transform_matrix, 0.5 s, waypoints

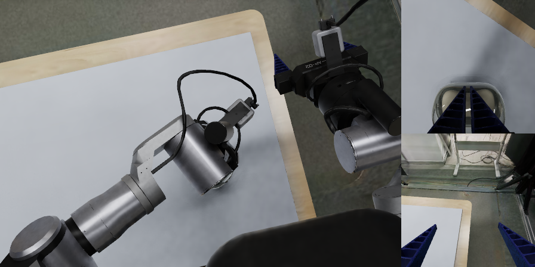R 439 -222 227, 81 11 -58, 12 -99 -2, 103. L 317 -37 71, 17 -26 -95, -84 -54 0, 9. Camera 163 38 1125, 18 -4 -98, -22 -98 0
right matrix: 0.579 0.123 0.806 0.439 0.059 -0.992 0.108 -0.222 0.813 -0.015 -0.582 0.227; gripper: 0.103
left matrix: 0.512 -0.842 0.169 0.317 -0.801 -0.539 -0.261 -0.037 0.311 -0.001 -0.950 0.071; gripper: 0.009

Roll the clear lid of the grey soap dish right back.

left matrix: 0.512 -0.843 0.166 0.321 -0.802 -0.538 -0.261 -0.046 0.310 0.000 -0.951 0.033
